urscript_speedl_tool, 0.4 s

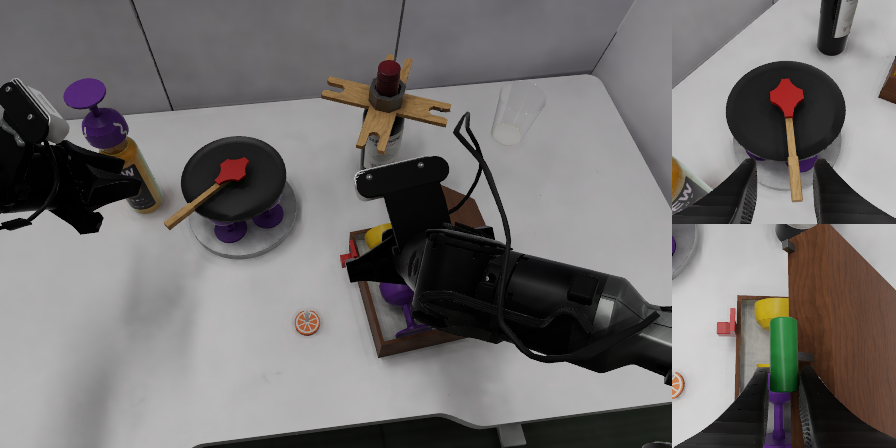R 78 495 270, -5 81 58, 97 -10 22, 15. L -247 472 344, 57 64 51, 67 0 -74, 29. Camera 694, 0 86 51, 100 0 0

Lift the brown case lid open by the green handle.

speedl(in_tool([0.026, 0.116, -0.037, 0.04, 0.00, 0.03]), a=5) # right
rq_move(234) # right
speedl(in_tool([0.000, 0.000, 0.000, 0.00, 0.00, 0.00]), a=5) # left
rq_move(176) # left
